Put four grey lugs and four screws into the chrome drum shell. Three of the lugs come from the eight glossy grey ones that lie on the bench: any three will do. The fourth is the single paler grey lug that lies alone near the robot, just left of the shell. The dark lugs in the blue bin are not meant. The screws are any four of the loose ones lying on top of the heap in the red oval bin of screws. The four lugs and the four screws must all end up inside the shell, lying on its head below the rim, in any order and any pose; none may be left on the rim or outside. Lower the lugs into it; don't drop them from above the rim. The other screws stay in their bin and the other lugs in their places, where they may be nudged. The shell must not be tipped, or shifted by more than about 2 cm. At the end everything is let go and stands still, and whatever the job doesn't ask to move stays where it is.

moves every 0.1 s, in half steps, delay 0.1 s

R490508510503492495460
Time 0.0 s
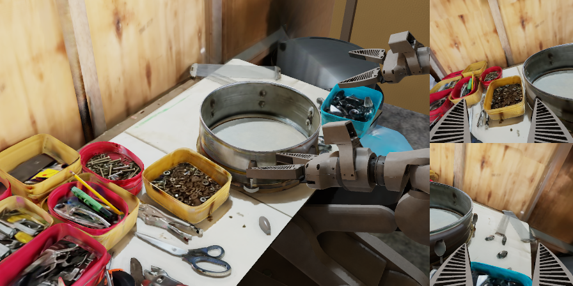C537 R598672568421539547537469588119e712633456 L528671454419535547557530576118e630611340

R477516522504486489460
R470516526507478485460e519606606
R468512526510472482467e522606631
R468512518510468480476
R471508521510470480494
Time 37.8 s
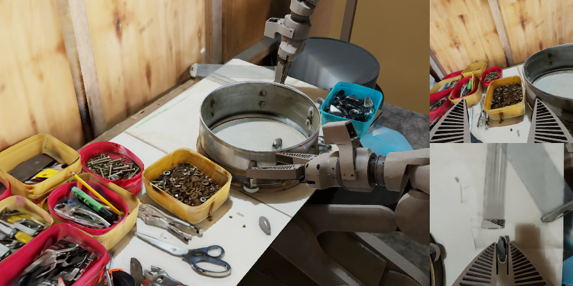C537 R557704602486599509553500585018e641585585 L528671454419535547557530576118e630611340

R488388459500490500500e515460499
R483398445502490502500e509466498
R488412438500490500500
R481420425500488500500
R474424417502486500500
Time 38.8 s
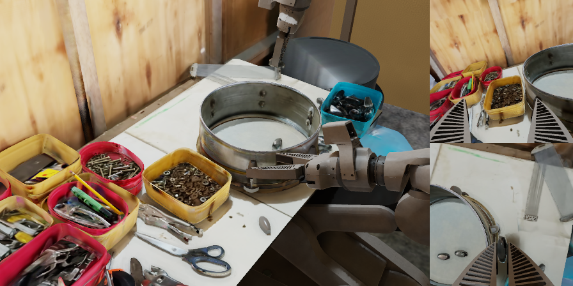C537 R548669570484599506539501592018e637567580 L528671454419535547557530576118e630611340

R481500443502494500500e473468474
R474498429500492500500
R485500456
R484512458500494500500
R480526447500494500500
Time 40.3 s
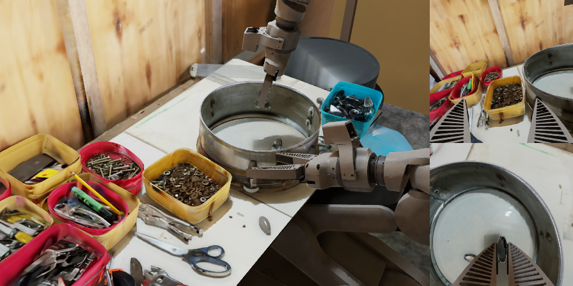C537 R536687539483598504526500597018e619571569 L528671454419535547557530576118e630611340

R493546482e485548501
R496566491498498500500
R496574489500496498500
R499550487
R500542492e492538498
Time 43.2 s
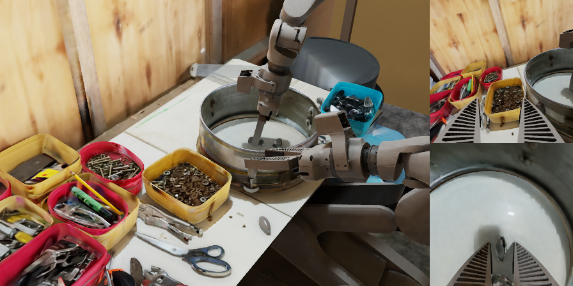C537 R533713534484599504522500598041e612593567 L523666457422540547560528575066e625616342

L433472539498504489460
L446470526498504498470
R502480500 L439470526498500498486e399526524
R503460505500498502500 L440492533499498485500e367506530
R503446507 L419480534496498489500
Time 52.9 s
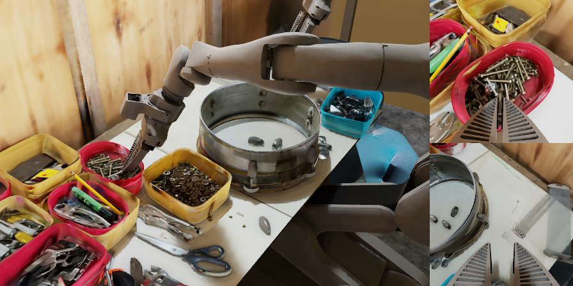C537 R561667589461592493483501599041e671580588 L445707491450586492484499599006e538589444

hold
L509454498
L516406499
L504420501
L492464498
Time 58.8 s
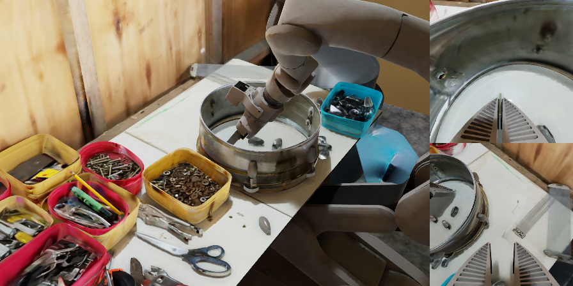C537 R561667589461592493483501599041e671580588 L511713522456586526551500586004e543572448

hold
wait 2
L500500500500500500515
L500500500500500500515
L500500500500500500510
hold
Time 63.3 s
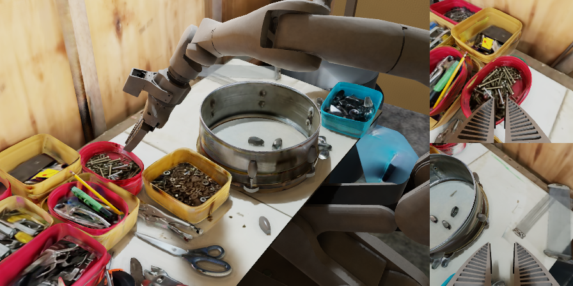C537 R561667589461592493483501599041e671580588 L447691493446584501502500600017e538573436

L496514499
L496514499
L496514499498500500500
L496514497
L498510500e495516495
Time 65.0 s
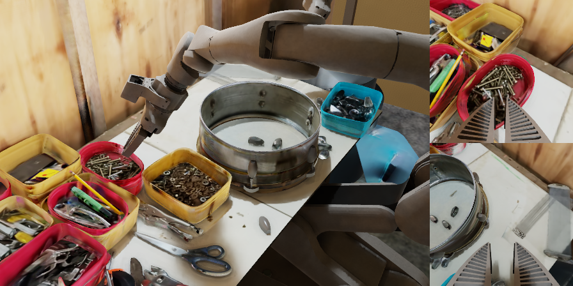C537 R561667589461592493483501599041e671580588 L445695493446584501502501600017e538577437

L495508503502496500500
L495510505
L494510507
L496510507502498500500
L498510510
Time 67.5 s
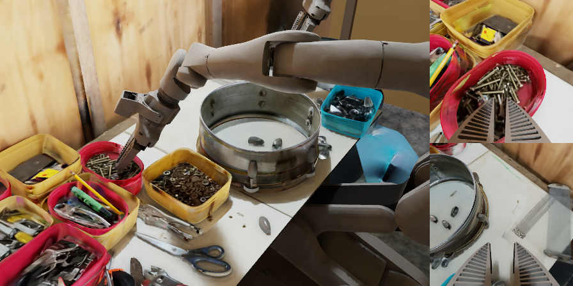C537 R561667589461592493483501599041e671580588 L439707493445583497496501600017e539590446

L500500500
L500500500
L500498502
hold
L502502502500500500488
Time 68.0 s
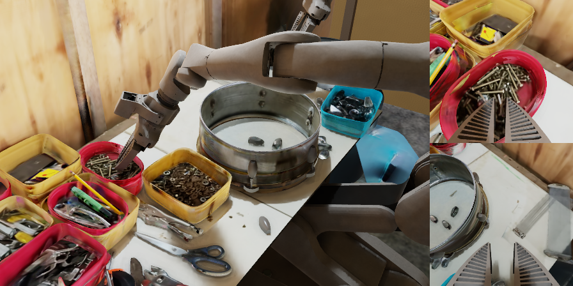C537 R561667589461592493483501599041e671580588 L439707493445583497496501600017e539590446

L502504502500500500488
L502504502
hold
L510454502
L518408502
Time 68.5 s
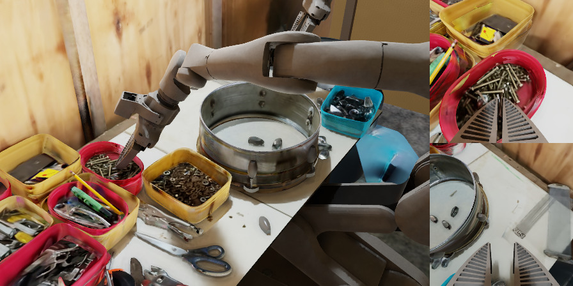C537 R561667589461592493483501599041e671580588 L441706493445584496497502600005e539588445

L507422506502498502506
L497464505
L501494504e496502491
L501496504e496504491
hold
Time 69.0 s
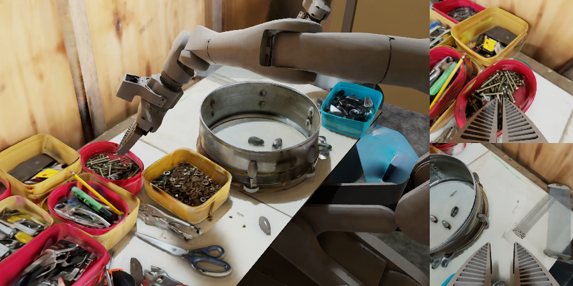C537 R561667589461592493483501599041e671580588 L441695494444583496496501600005e538582441

hold
L501498504
L501498504
L501498504
hold
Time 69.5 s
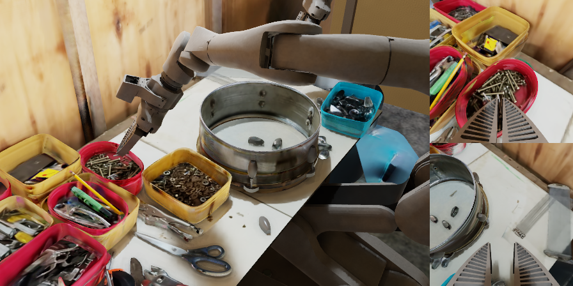C537 R561667589461592493483501599041e671580588 L441695493444583496496502600005e538582440

hold
hold
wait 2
L510468500500504500500
L520436504500506500500
L536406514502514500500
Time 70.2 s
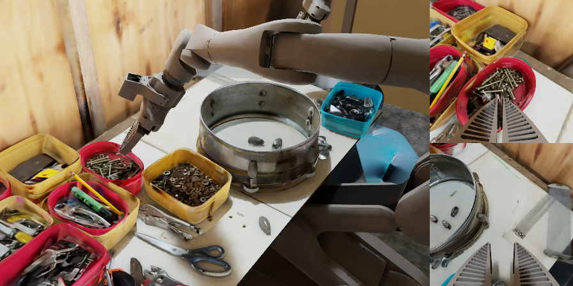C537 R561667589461592493483501599041e671580588 L444693494445584497497502600005e538580438

L553396521502522500500
L568402526502528502500
L577412532502530502500
L573438531500526502500
L562454527500522502500e519450479
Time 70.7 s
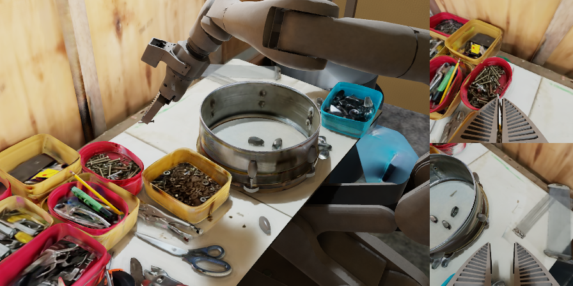C537 R561667589461592493483501599041e671580588 L460673500446584509518501598005e539565423

L560464527500520502500e521450488
L539466527504514503500
L541476529504512501500
L554486527502514500500e515472499
L564486534502518500500e518466502
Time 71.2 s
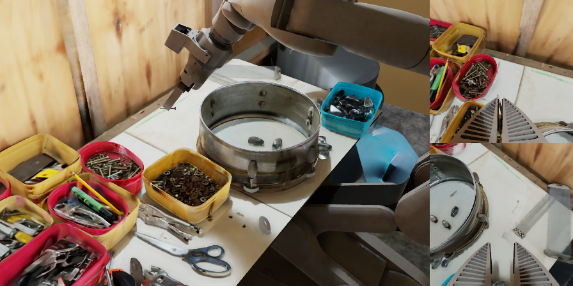C537 R561667589461592493483501599041e671580588 L474667506448584517533501594005e542557419

L543482529502514502500
L543492529502512502500
L555504532500512500500
L564504536500516500500e511480515
L543500527502512500500e513476515
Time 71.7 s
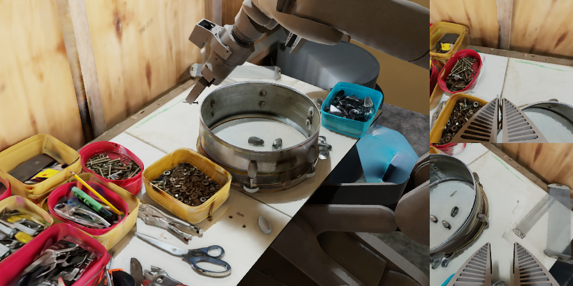C537 R561667589461592493483501599041e671580588 L488667513451584523545501590005e545552420

L541506527502510500500
L548516534502510502500
L560526537502512500500
L541520527500508500500
L536528526500506500500e505498534
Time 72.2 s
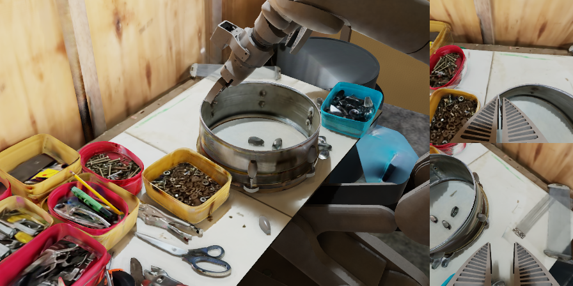C537 R561667589461592493483501599041e671580588 L500671520453584528553501585005e546551425

L541540531502508500500e505502544
L550548533502508500500
L534534523
L527542520500506500500
L524554523
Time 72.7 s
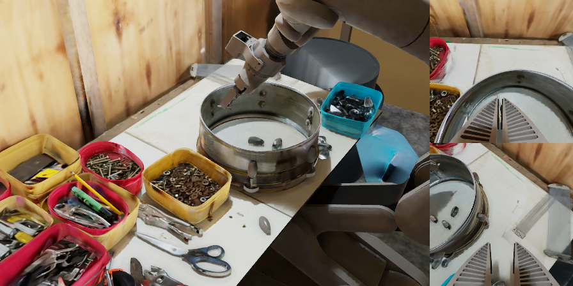C537 R561667589461592493483501599041e671580588 L509680526455583531557500582005e546553434

L527564526500506500500e499532553
L519548518e503518544
L512546519
L508560520
L510572519500502500500
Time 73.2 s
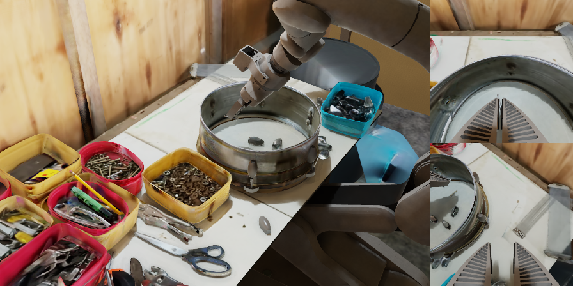C537 R561667589461592493483501599041e671580588 L514693531455583533560501580005e546559443

L507554514
L502544511
L496540509
L496536507
L498530508
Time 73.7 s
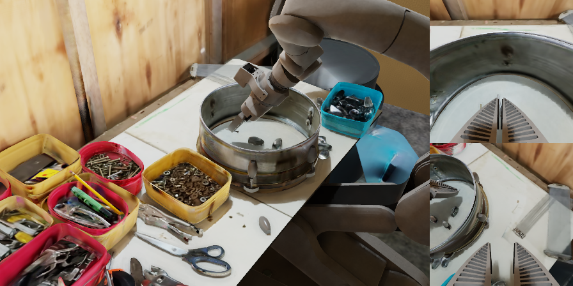C537 R561667589461592493483501599041e671580588 L515705533456584533560501580005e545568450

L496524507
L497520505e507506518
L497514505e509502516
L499508506
L495506505
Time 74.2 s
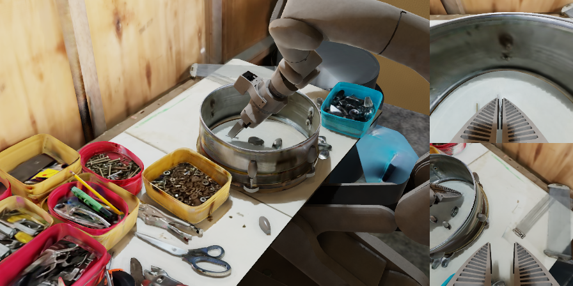C537 R561667589461592493483501599041e671580588 L515711534456584533561501579005e545572453

L495512503
L497512504
L497510504
L497504504
hold
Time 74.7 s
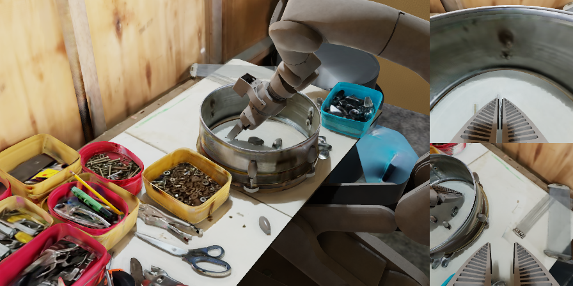C537 R561667589461592493483501599041e671580588 L514713535456584533560501580005e546573454

hold
hold
L498500502502502500514
L500500500500502500514
L500498500500500500510
hold
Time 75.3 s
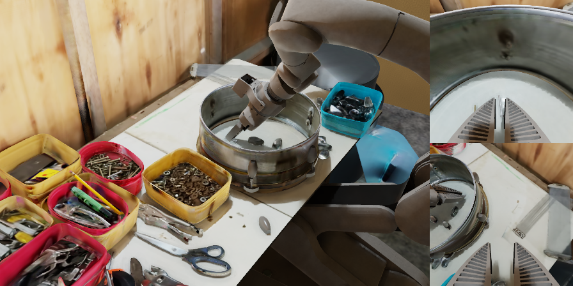C537 R561667589461592493483501599041e671580588 L514713535456583533561500579016e545573454

hold
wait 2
L503468495
L506436489
L498406481500498500500
L489392473500496500500
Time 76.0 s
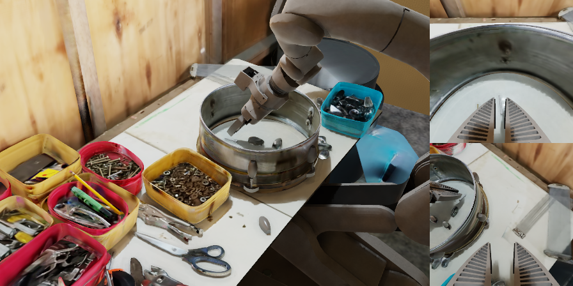C537 R561667589461592493483501599041e671580588 L515705533456584533561500579017e546567450

L472386468502492502500
L461390461502490502500
L448402455500488500500e504450423
L437412450500486500500e502462423
L435438450500484500500
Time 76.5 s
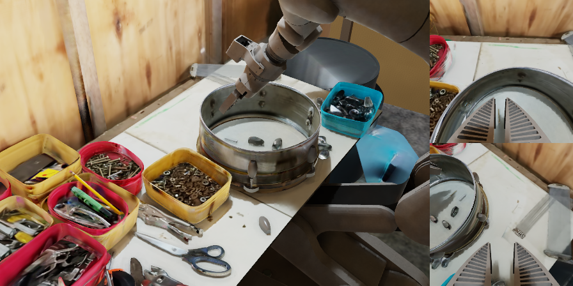C537 R561667589461592493483501599041e671580588 L507680524453583530555501584017e547551436

L437454458502484500500
L441464459500486500500
L463478472500492500500
L459484473500488500500
L448488465500484500500
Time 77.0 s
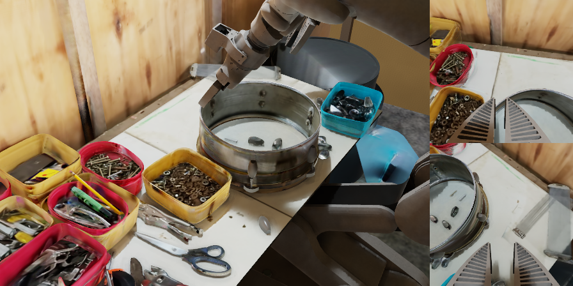C537 R561667589461592493483501599041e671580588 L494670515450583525545500589017e548547426

L437484458500482500500
L461490471500488498500
L457496473500486500500
L444502464500482500500
L435506458500478500500
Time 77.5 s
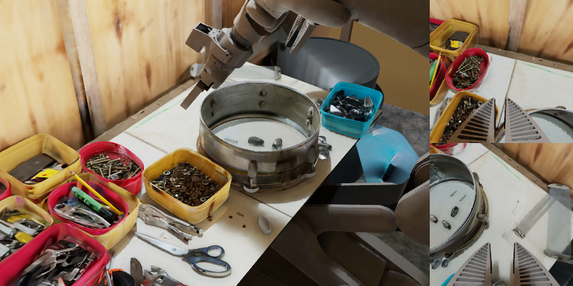C537 R561667589461592493483501599041e671580588 L482667508447583519533500594017e547548424

L459506471498486498500
L459512473498486498500
L448518467500482500500
L439524461500478500500
L461518473500484498500
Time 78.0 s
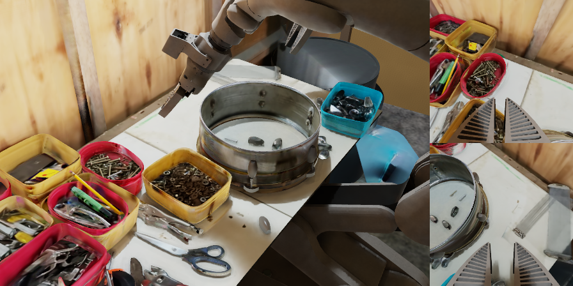C537 R561667589461592493483501599041e671580588 L469669500445583510518500598017e546551425

L462524476498484498500e484530509
L451534471498482500500e481540514
L443546462498478500500
L464532476500486500500
L469536483500488498500
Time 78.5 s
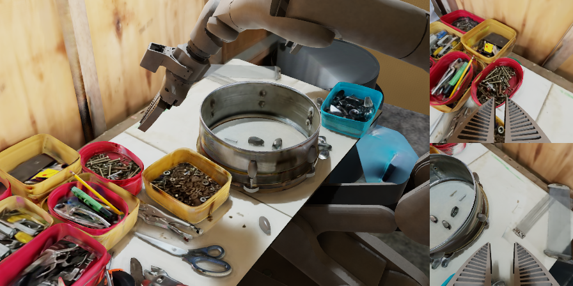C537 R561667589461592493483501599041e671580588 L457675492444583501502500600017e542560430

L461548482500486498500
L457556479500484500500
L474542486500490500500e485546511
L485538495500494498500e487542503
L487544485
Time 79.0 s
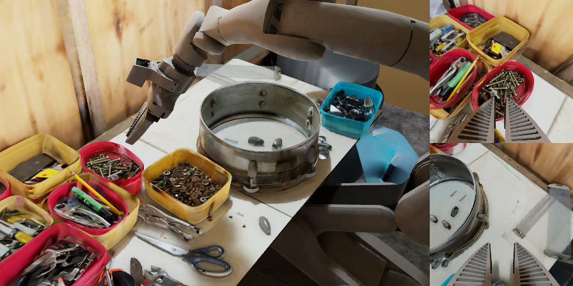C537 R561667589461592493483501599041e671580588 L449683490445583497493499600017e540567434

L489544485
L491532496
L492526498
L492522498
L495520497500500500500
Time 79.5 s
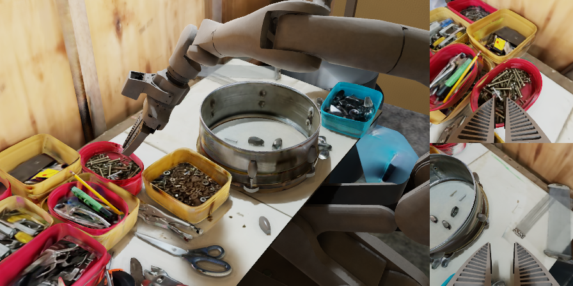C537 R561667589461592493483501599041e671580588 L446690488446584495491499600017e538573435

L495518497e495520497
L495514497e495520497
L496518491
L495516493498498500500
L496512497
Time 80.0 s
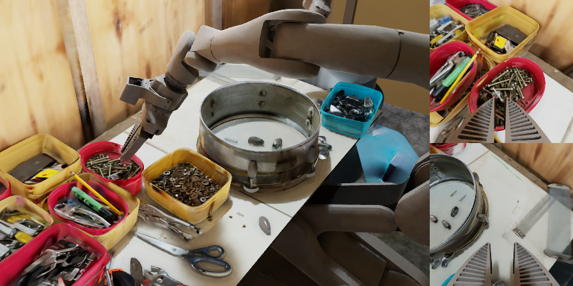C537 R561667589461592493483501599041e671580588 L445694488445584495490499600017e538576436

L500508500
L500504498
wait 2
L496506499
L494510499
L494510501
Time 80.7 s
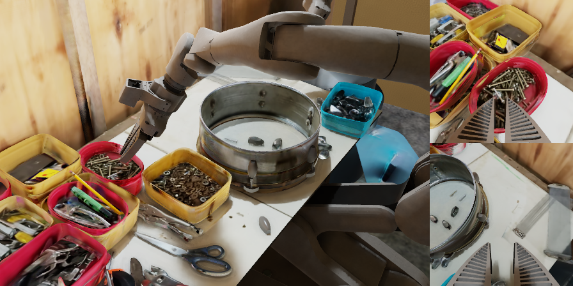C537 R561667589461592493483501599041e671580588 L444695487445584495490500599017e538577437

L494510501
L494510501
L494510501
L494510501
L491510502
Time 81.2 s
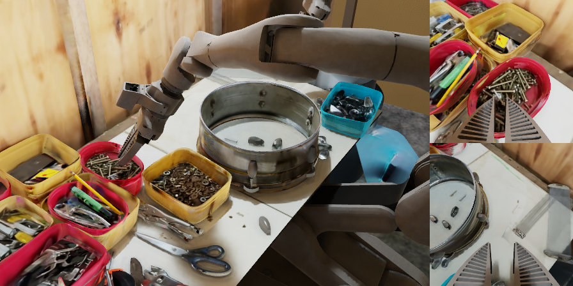C537 R561667589461592493483501599041e671580588 L443697487446584494489500599017e538579438

L491510502
L494510501498500502500
L498506502
L498508502e497514495
L495508497e495516495
